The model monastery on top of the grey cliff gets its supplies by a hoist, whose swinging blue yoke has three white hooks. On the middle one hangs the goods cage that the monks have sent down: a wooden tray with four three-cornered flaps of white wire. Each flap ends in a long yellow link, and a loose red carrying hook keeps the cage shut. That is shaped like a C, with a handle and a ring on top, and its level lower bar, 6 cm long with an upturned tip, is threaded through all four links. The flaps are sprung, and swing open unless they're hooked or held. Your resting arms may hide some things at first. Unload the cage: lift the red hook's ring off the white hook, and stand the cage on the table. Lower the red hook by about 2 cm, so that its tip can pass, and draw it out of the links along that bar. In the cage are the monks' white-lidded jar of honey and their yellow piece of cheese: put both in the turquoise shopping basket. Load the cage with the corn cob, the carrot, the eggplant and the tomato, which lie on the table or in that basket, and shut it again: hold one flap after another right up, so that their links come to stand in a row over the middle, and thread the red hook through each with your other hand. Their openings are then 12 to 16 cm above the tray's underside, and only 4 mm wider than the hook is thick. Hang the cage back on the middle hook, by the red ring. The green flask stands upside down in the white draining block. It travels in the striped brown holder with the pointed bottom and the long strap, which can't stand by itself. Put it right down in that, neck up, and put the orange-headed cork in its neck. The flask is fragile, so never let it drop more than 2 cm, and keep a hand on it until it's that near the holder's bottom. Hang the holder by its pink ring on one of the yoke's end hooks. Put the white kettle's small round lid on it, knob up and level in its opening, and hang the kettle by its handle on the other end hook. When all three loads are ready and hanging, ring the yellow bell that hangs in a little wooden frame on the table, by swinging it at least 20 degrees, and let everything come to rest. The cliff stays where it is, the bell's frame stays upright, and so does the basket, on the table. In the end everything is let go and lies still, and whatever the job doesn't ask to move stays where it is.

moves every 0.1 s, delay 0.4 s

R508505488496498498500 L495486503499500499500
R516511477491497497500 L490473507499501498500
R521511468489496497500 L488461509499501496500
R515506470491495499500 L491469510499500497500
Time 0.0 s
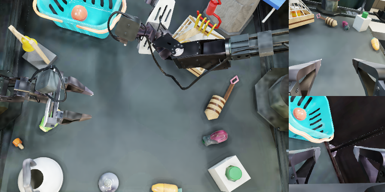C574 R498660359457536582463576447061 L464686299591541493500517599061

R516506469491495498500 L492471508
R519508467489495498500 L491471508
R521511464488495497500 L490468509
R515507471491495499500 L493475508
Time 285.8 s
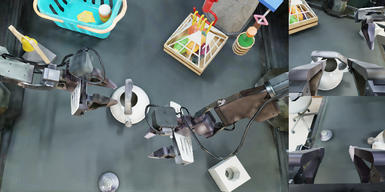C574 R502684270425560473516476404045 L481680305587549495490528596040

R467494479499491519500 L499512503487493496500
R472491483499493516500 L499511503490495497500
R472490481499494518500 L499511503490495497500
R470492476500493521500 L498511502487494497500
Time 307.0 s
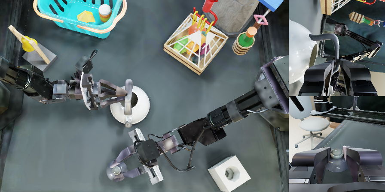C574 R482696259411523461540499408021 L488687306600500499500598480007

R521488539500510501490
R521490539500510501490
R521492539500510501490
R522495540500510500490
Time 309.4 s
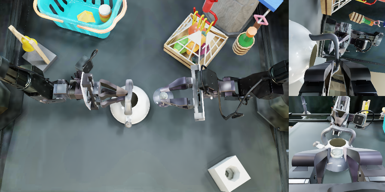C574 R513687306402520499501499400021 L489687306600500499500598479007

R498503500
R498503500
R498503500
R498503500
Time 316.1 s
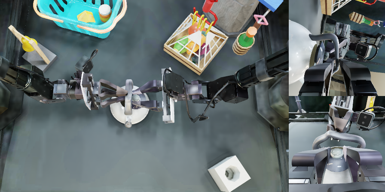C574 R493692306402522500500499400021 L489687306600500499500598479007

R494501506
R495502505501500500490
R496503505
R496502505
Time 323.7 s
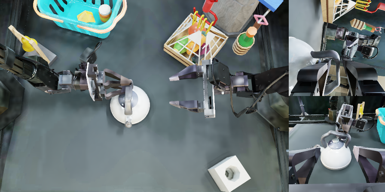C574 R519679307403523502497498400059 L491689313600502500498598479021

R499497497 L499493495
R498497497 L499493496
R498497498 L499493496
R498497497 L499493496
R498496497 L499493495
R498497498 L499493496
R498496497 L499493496
R498497497 L499493496
R499497497 L499493496
R498497497 L499493495
R498497497 L499493496500501498479
R498496497 L499493496500501498479
R498496497 L499494495500501498491
R499497497 L499494496500501498491
R498497497 L500493496500501498491
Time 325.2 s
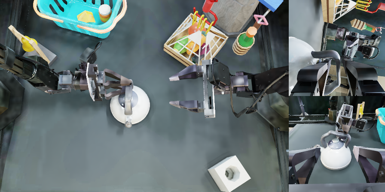C574 R519679307403523502497498400059 L491689313600502500499598479010

R498497497 L499494496
R498496497 L499494495
R498497496 L499494495
R498496497 L499494496
R498497497 L499495496
R499497497 L499495496
R498497497 L499494495
R499497497 L499494495
R499497498 L499494496
R499498498 L499494496
R499498498 L499494496
R498497498 L499494495
R498497498 L499495495
R499497498 L499494496
R499498498 L499495496
R499497498 L499494496
R499497498 L498487496
R498497498 L497479495
R499498498 L498467494
R499497498 L498461494
R499497498 L501454500499502497491
R499497498 L503452506499501497491
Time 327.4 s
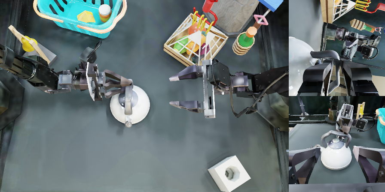C574 R519679307403523502498498400059 L491687314600502500498598479009

R499498498 L506453517500494496491
R498497498 L508456525499486496491
R499498498 L508456534499483497491
R499498498 L507456539499482497491
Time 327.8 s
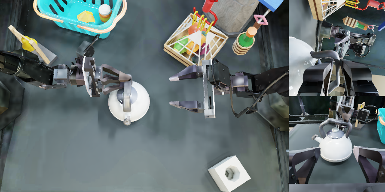C574 R519679307403523502498498400059 L491676314600502499498598479009

R498497498 L508454540499483497491
R499497498 L508454541499483497491
R499497498 L508453542499483496491
R499497498 L508452540499483496491
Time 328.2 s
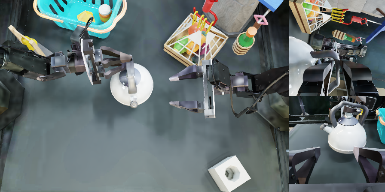C574 R519679307403523502498498400059 L493664326598502518502598479009

R499497498 L508454540499483497491
R499498498 L509456540499484497491
R499497498 L509457540499484497491
R499497498 L510460541499483498491
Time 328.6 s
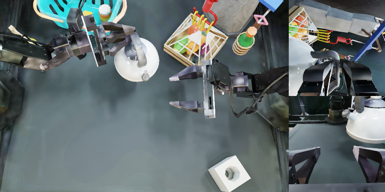C574 R519679307403523502498498400059 L496653341592503539505598480010

R499498498 L510461541499483498491
R498497498 L508458541500482497491
R499498498 L507456542500482496491
R499497498 L507456542500482496491
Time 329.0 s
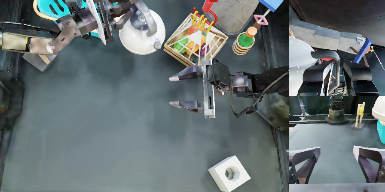C574 R519679307403523502498498400059 L498642355582504557508598481010

R499497498 L505467524500490496491
R499497498 L501478507500496497491
R499497498 L501484498
R498497498 L501486496502501497491
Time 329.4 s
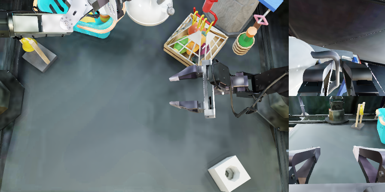C574 R519679307403523502498498400059 L501631370568504573511598484010

R499497498 L501485497502501497491
R499497498 L501485496502501497491
R499497498 L501488496502501498491
R499497498 L501487496502501497491
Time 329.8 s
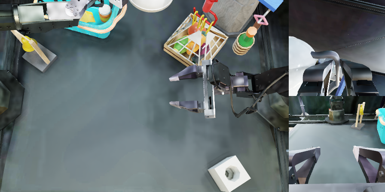C574 R519679307403523502498498400059 L501628373565505576513598483010

R499498498 L501487496502501497491
R499498498 L501486496502501497491
R499497498 L501488496
R499497498 L501488496
R499497498 L501487496502501498491
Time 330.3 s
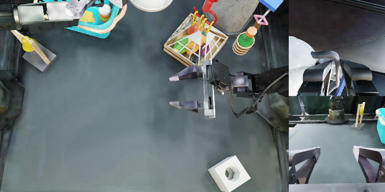C574 R519679307403523502498498400059 L501628373565504576513598483010

R499497498 L501488496
R498497498 L501489496
R498497498 L502488496
R499497498 L501488496
R499498498 L501487496
R498497498 L501488496
R499497498 L501487496502501498491
R499498498 L502488496
R498497498 L502488496502501498491
R498497498 L501487496502501497491
R498497498 L504481498502501496491
R499498498 L507475500502501495491
R498497498 L507477502502501496491
R498498498 L506483504502501498491
R498497498 L505487506
R498497498 L505488506
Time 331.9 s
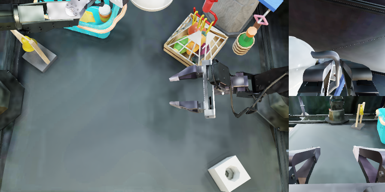C574 R519679307403523502498498400059 L502626373565503576514598483010

R498497498 L502491503
R498497498 L500491499502500499491
R499498498 L500493498
R499498498 L500493498
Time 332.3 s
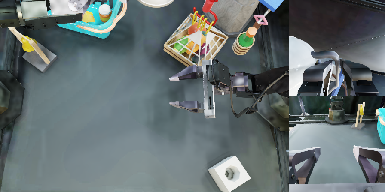C574 R519679307403523502498498400059 L504626375565504576514598483010

R499498499 L500491497
R499498499 L500492497
R499498498 L500490497
R499498498 L500491497
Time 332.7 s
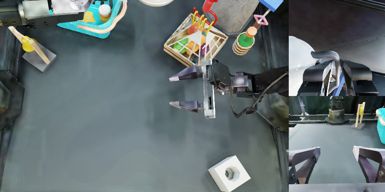C574 R519679307403522502498498400059 L504626375565504576514598483010

R499497498 L500492497
R499497499 L500491497
R499497499 L500491497
R499498499 L500491497
R499498499 L500490497
R499497499 L500490497
R499498499 L500492498
R499498499 L500492497
R499498499 L500492497
R499498499 L500491497
R499497499 L503491501
R499497500 L506490504500500499491
R499498499 L508491508
R499497499 L509489510
R499498499 L508490511
R499498499 L509491510
R499498499 L509491509
R499498499 L509490509
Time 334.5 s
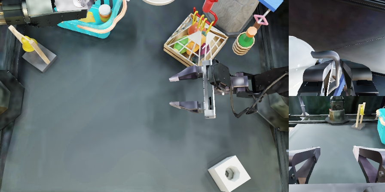C574 R519679307403522502498499400059 L506626377565505576513598482010

R499498499 L508490508503501498491
R499498499 L508490508503501498491
R499497499 L507491504503501498491
R499497499 L507492500502501498491
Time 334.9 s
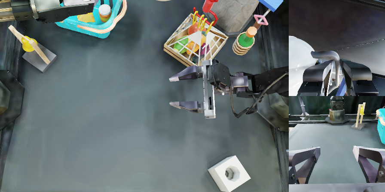C574 R519679307403522502498499400059 L509627380565505576513597482010

R499498499 L507493494502501497491
R499497499 L507494491502501497491
R499498500 L507495489
R499497499 L507497489
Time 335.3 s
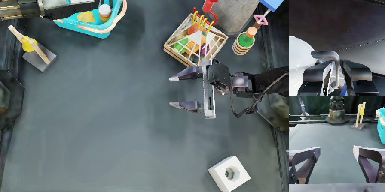C574 R519679307403522502498499400059 L512628382565504576512598484010

R499498499 L507499489
R499498499 L506501490501501499491
R499497499 L505503490
R499498499 L505505491
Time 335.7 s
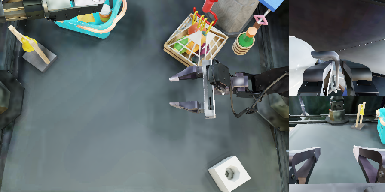C574 R519679307403522502498499400059 L513629382565503576513598485010

R499498499 L505503490501502501491
R499497499 L502497493500501500491
R499497499 L500491496500501498491
R499498499 L500491496
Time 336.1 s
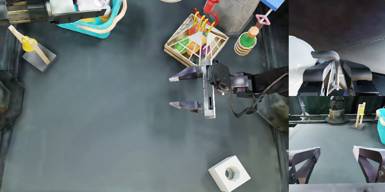C574 R519679307403522502498499400059 L514631381565502576514598485010

R499498499 L500491496
R499498499 L500490496
R499498499 L501490495
R499498500 L500490495
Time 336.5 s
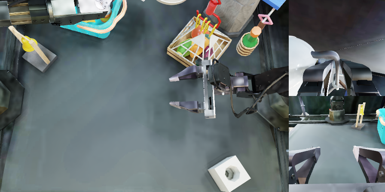C574 R519679307403522502498499400059 L515632380565503576514598484010

R499498499 L500491495
R499497499 L500490495
R499498499 L500491495
R499498499 L500490496
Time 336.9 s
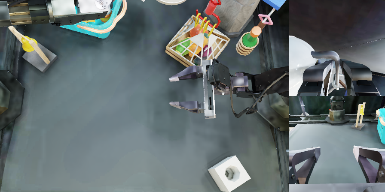C574 R519679307403522502498499400059 L515632380565503576514598484010

R499497499 L500489495
R499497499 L499491497
R499498499 L499491497
R499498499 L499491497
R499498499 L499491497
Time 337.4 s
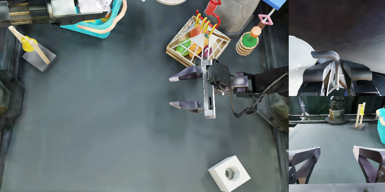C574 R519679307403522502498499400059 L515632380565503576514598484010

R499497500 L499491497
R499498499 L499492497
R499497500 L499493497
R499498499 L500495498
R499498499 L501497499
R499498499 L501498498
R499498499 L501499498
R499497499 L501499498
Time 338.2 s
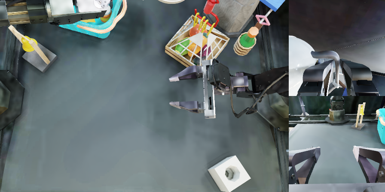C574 R519679307403522502498499400059 L514630380565502576515598485010

R499497499
R499498499 L501500498
R499497499
R499498500
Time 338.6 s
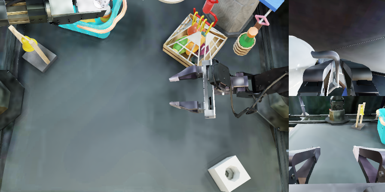C574 R519679307403522502498499400059 L514630380565502576515598485010

R499497499
R499497499
R499498499
R499497499
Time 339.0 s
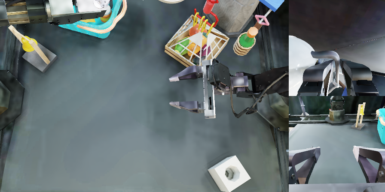C574 R519679307403522502498499400059 L514630380565502576515598485010

R499498499
R499498499
R499497499
R499498499
